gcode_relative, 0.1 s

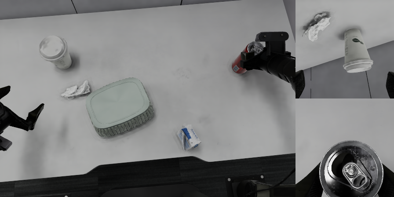R 416 -367 122, 63 8 -77, 12 -99 -1, 56. L 316 329 172, 69 -33 -64, 53 83 15, 99. Camera 99 -2 859, 26 -2 -96, -9 -100 0

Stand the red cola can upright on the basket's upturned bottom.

T1 G91 G1 X0.3 Y0.2 Z2.3 A0.0 B0.0 C0.0 S14.4
T2 G91 G1 X0.0 Y0.0 Z0.0 A0.0 B0.0 C0.0 S99.8
